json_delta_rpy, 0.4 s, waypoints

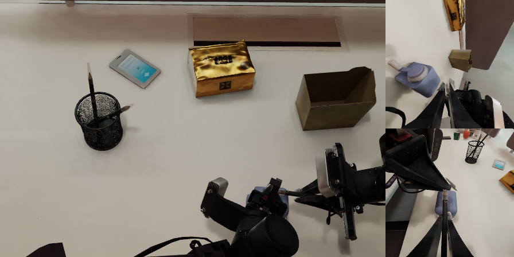R 341 -205 101, -2 84 -54, 100 2 -1, 7. L 336 -143 121, 84 -31 -44, 40 -19 90, 9. Camera 27 4 866, 50 0 -87, 5 -100 3

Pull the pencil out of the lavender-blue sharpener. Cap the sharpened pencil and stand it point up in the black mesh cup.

{"right": {"position": {"x": -0.9, "y": 5.3, "z": 5.0}, "rotation": {"roll": 2.0, "pitch": 0.8, "yaw": -0.4}, "grip": 0.39}, "left": {"position": {"x": -1.4, "y": -2.5, "z": 0.7}, "rotation": {"roll": -0.7, "pitch": 0.1, "yaw": -0.6}, "grip": 0.00}}
